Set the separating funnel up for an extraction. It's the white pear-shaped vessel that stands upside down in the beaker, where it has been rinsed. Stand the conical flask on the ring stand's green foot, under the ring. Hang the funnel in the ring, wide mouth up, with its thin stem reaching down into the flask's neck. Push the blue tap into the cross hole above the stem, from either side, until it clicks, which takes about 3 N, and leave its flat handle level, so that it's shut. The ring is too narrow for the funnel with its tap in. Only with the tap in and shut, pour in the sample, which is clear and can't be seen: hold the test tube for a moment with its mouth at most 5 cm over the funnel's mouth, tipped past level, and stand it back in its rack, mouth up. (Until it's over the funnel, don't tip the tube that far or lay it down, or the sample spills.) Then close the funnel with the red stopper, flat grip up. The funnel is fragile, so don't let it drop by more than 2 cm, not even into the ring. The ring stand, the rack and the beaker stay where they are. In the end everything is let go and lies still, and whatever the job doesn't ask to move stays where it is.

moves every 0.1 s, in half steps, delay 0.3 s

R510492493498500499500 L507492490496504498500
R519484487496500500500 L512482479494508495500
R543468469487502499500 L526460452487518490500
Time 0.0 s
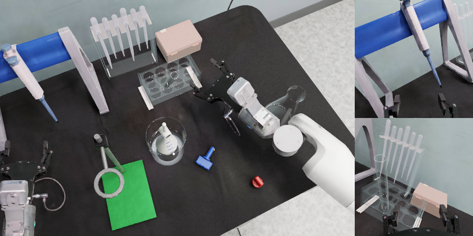C567 R516661350432508573568469567070e613639243 L416662306486508599594532511070e437637163

R561458453481502498500 L538444429478526486500
R575440441480504500500 L549432419473534488500
R582442434477506498500 L557430416472540490500
R585448424472510498500 L562436420471544491500
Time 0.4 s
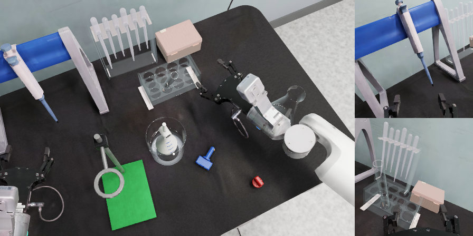C567 R520658347433512573568472568070e618637242 L419659301493514599596527503070e434634158

R585456418470514499500 L562444425468546494500
R575468420471514502500 L559448432469544495500
R570472428473514501500 L554448439473542497500
R551484450480510500500 L537462457481530498500
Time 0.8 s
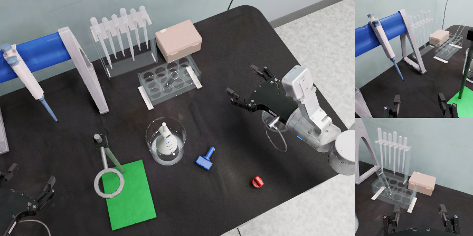C567 R536645336437525573572485567070e636626232 L431646285523533591595514471070e421617145

R532488468488506501500 L520472476489518500500
R515498485493502501500 L512490488494508499500
R505500494 L503496497
R502504496
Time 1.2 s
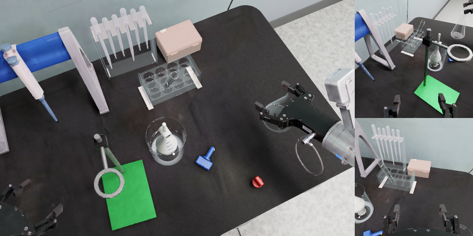C567 R550639322443538573579499562070e644618218 L443636272549549572582501443070e414602144

R502506496
R499504497
R501504498
hold
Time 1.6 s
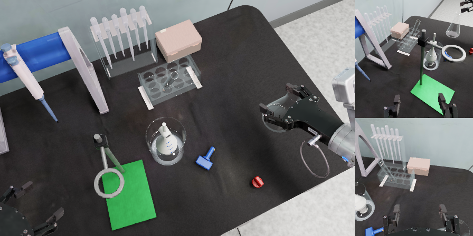C567 R552638321444539573579500561070e644618216 L443635271551550570581500441070e413601145

R512506499502500501500
R524506500504498502500
R557516504506494505500
R583522506509492509500
R606544508510494507500
R608552509510492507500
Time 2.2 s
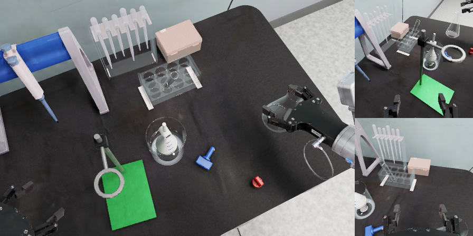C567 R553639320442537572578500563070e645617214 L444635271551550570581500441070e413601145

R585574512503496503500
R561586516
R530564511
R514536513
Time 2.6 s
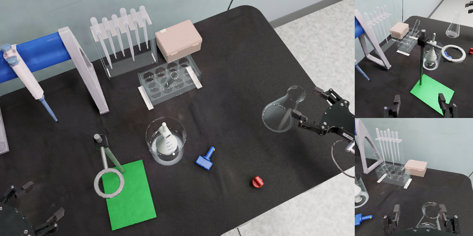C567 R572646321433526570572499569070e645614203 L444635271551550570581500441070e413601145

R502512510
R499500506
R498492505
R498494505
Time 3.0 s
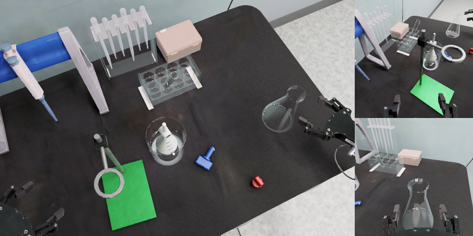C567 R578658322434527570573500569070e645616204 L444635271551550570581500441070e413601145

R498494505
R498494505
R498496504
hold
hold
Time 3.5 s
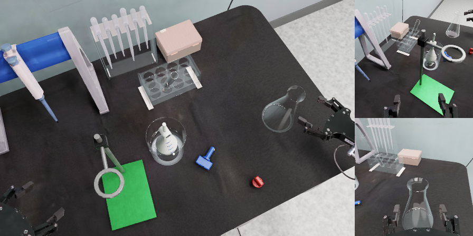C567 R578658323434527570572500569070e644616205 L444635271551550570581500441070e413601145

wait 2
R492502507
R485504515
R476508524
R472510529
R471510531502500501495
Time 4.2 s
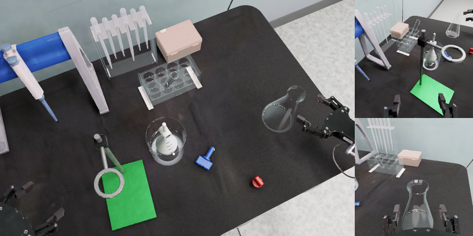C567 R578658324433527570572500569070e644616205 L444635271551550570581500441070e413601145

R471508531502500501495
R475508526500500500495
R478506521
R488502512500500500460
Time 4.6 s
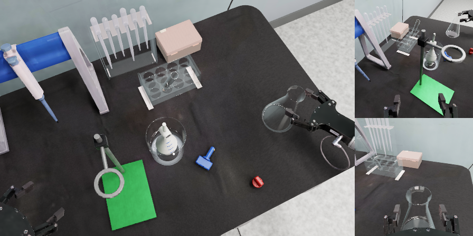C567 R572660329433526570572500569068e643620212 L444635271551550570581500441070e413601145

R496500505500500500460
R501500503500500500460
R502502501500500500461
R500502500500500500461
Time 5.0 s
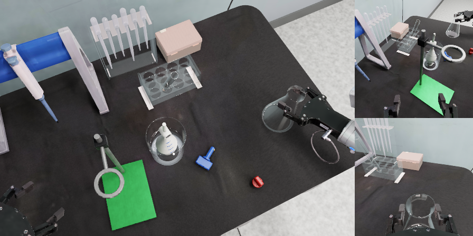C567 R568661333433526570572500569053e641622216 L444635271551550570581500441070e413601145

R500502500500502500461
hold
hold
hold
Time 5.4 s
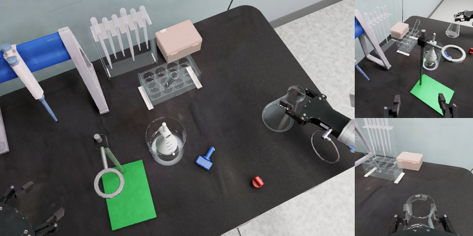C567 R568661333433526570572499569039e641622216 L444635271551550570581500441070e413601145

hold
R499486497
R501470498
R494446493500498500490
R485434485500496500490
R453452457502488501490
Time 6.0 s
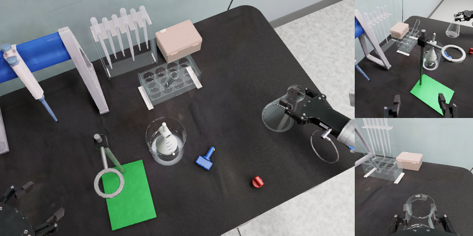C567 R568659333434526570573500569039e641622216 L444635271551550570581500441070e413601145

R429480433502482501490
R413500415500480500490
R407502410500478500490
R399500407497476501490
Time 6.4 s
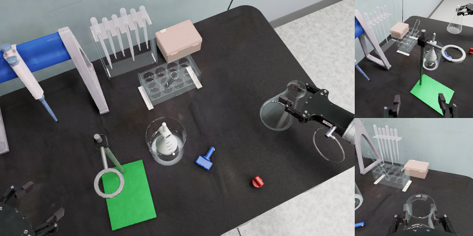C567 R561649328430526566569500573039e643619214 L444635271551550570581500441070e413601145

R401498407497476501490
R400496409500478500490
R399490413502478501490
R395490416501476503490
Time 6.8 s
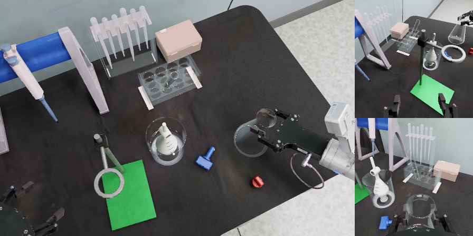C567 R542650310420527554556500583039e643619213 L444635271551550570581500441070e413601145

R396492420501478503490
R389498430503480503490
R384500437503482503490
R382506451501484503490
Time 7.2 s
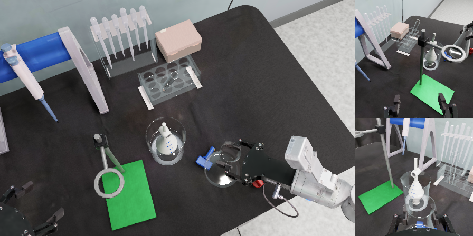C567 R522651292413528541543500590039e641623216 L444635271551550570581500441070e413601145

R383508463500486504490
R387506478500490504490
R393504485501492503490
R398502493503494503490
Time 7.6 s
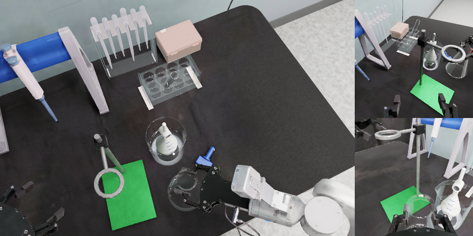C567 R502653280409528531532500595039e632632222 L444635271551550570581500441070e413601145

R402502498
R428500500
R448496499499498502490
R477498503
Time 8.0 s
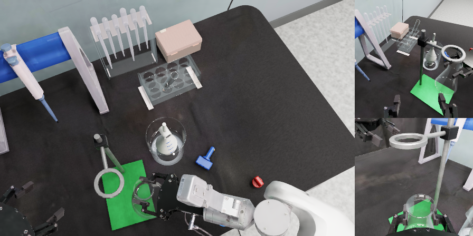C567 R478657276407527525526500597039e613644228 L444635271551550570581500441070e413601145

R491494505
R500496504
R498496504
R498496504
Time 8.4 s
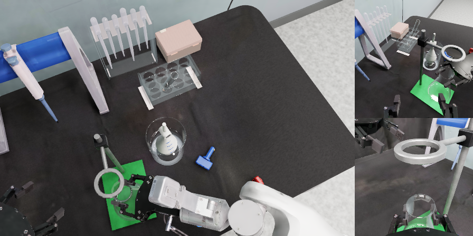C567 R470657275407527524525500597039e605647230 L444635271551550570581500441070e413601145

R498496504
R501496503
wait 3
R494504499
R486510496
R488514497
R493516497
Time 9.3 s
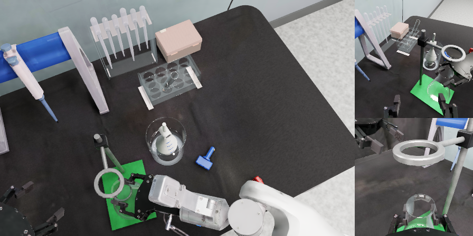C567 R470657276407526524525500597039e605647230 L444635271551550570581500441070e413601145

R496512498500500500523
R498506499500500500523
R500502500500500500520
R500504500501500498506
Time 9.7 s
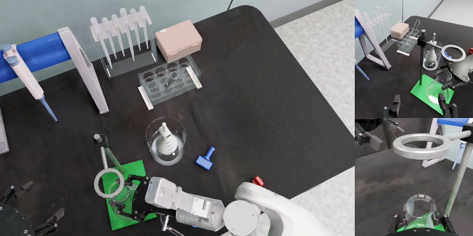C567 R468659275406526524525500597040e603648230 L444635271551550570581500441070e413601145

R513498495
R526492492
R559480487
R585476481
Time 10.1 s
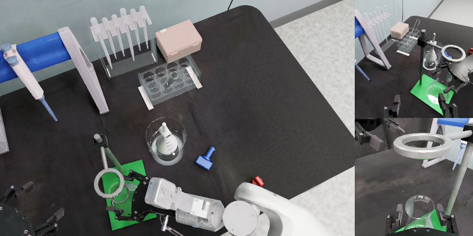C567 R468659275406526524525500597061e604647230 L444635271551550570581500441070e413601145

R594474511497496497500
R589474540496494494500
R586474578500494491500
R580476591500492491500
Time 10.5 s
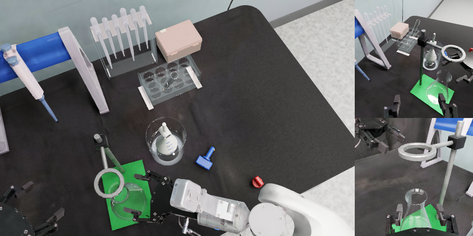C567 R478654274406525524525499597061e613644228 L444635271551550570581500441070e413601145

R577472607502492490500
R576470609502492490500
R566472598503494493500
R558478585503496493500
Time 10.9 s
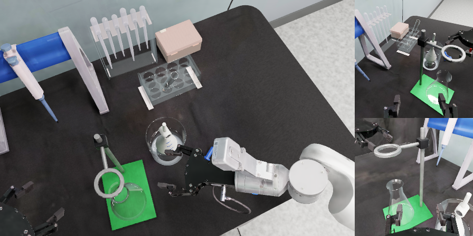C567 R496647288406530516517501599061e625634236 L444635271551550570581500441070e413601145

R517496554500490489490
R484510535499484487490
R468514512499484488486
R470510508500488491491
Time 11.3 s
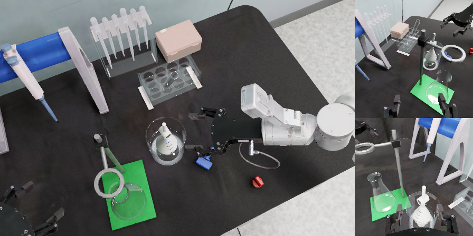C567 R507643304407535510511499599060e628627246 L444635271551550570581500441070e413601145

R482506501500494496495
R493502501
hold
hold
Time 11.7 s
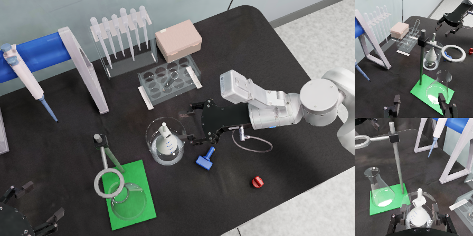C567 R503645307409542501501499600045e622626254 L444635271551550570581500441070e413601145

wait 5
R488506501500500500495
R478510501500500500495
R464514501498500499490
R459516503500500500493
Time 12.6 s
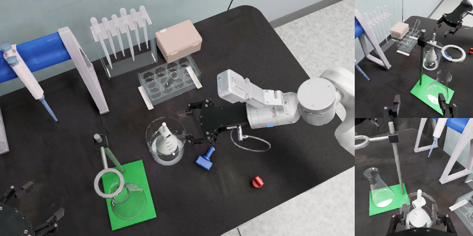C567 R502645307409542501501499600044e621626255 L444635271551550570581500441070e413601145

R462512502499500502491
R468510503499500502495
R482506505500500500467
R494502504500500500469
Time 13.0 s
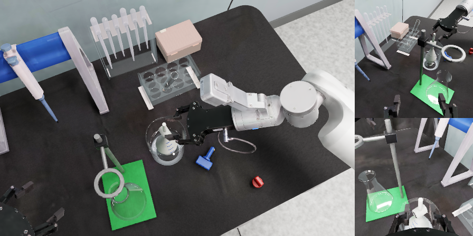C567 R495648307409543501501500600034e616629257 L444635271551550570581500441070e413601145

R500498504500500500481
R501498503500500500493
R502500501500500500493
R502500501500500500493
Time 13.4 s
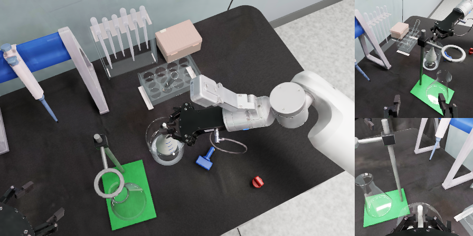C567 R492649307409542500500500600008e613630258 L444635271551550570581500441070e413601145

R502500501
R500500500
R500500500
hold
R500484500
R500470500
R499428502
R499398502
R497372503
R497366501
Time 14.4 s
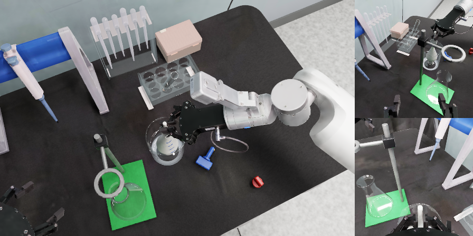C567 R492648307410543500501501600008e613629258 L444635271551550570581500441070e413601145

R497374501510500502493
R496386500514500502492
R491420491534502502492
R488444488554502502492
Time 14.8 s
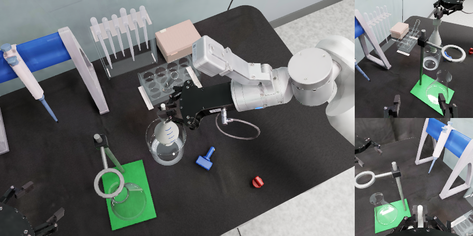C567 R492626307410544500501502600008e612624264 L444635271551550570581500441070e413601145

R486464476563502497492
R486474476565504496492
R485476474567502497492
R489484475568502495492
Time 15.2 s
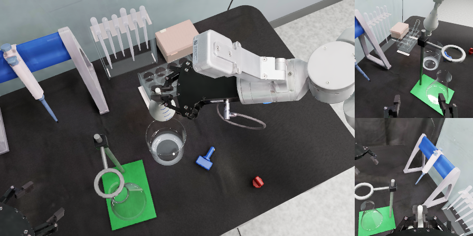C567 R491608307410541515503472596008e612620268 L444635271551550570581500441070e413601145

R490494478566502495492 L505492502
R492500479566502495492 L509484504503500497500
R491504481564502494492 L519464511507502494500
R492508479563500491492 L528450515508500493500
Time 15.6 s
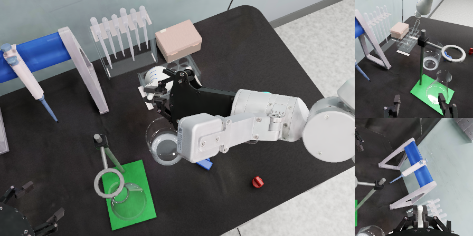C567 R488603304412530536505429570008e617617267 L444635271551550570581500441070e413601145

R493506481565502492492 L538428522512500492500
R493500486567502493492 L546416525515502491500
R491502485565502492492 L549408527516502490494
R492502488565502492492 L549408527516502488494
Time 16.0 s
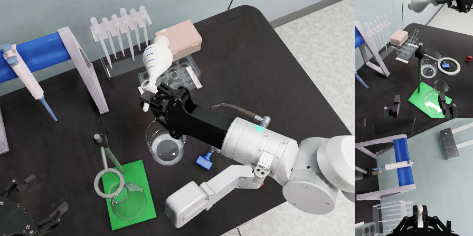C567 R487603302414513550502404528008e620615266 L448628273553545572581499441070e413603146

R493504490565504492492 L549408527516502488494
R496504494566504490492 L549410527514502489500
R494504493566504490492 L551408527516502490500
R496502494566504490492 L552406526516502490500
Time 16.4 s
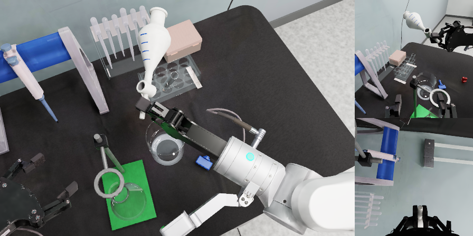C567 R486602300415491553497402479008e621613267 L457610278556534575580499440065e414608152

R496504494564504489492 L552406526516502488495
R495502496564504489492 L552406526516504488495
R495504496567504488492 L553410524514504489495
R496504498567504488492 L550408525516502490500
